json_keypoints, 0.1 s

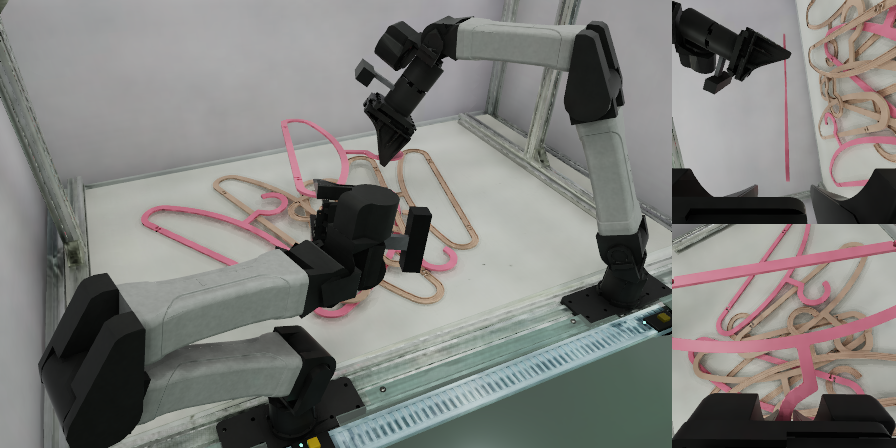R 358 -24 156, 13 57 -81, 89 -42 -15, 14. L 204 182 204, 94 -31 -13, -8 16 -98, 57. Camera -414 422 629, 75 -33 -58, -41 -91 0
{"right": {"points": [341.9, -92.4, 253.1, 342.6, -17.1, 158.3, 372.7, -31.2, 153.2]}, "left": {"points": [90.6, 218.7, 219.1, 200.6, 187.7, 166.0, 206.8, 175.5, 241.9]}}

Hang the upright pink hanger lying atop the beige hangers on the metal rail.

{"right": {"points": [341.9, -92.4, 253.1, 348.7, -19.9, 157.2, 366.6, -28.3, 154.2]}, "left": {"points": [87.4, 206.5, 216.3, 198.7, 179.4, 163.1, 205.3, 168.3, 240.4]}}
